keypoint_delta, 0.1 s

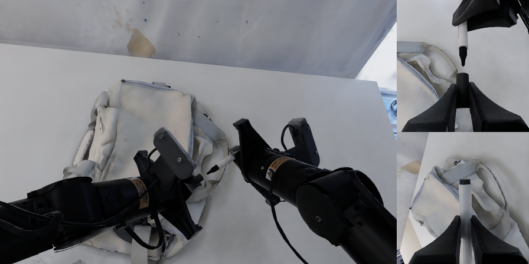R 79 428 222, -34 71 62, 41 71 -58, 12. L -14 431 163, 56 72 41, 59 0 -81, 13. Camera 640, 0 84 54, 100 0 0

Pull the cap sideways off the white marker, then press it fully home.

R500500500505508493495491507 L517500511492499512508499490
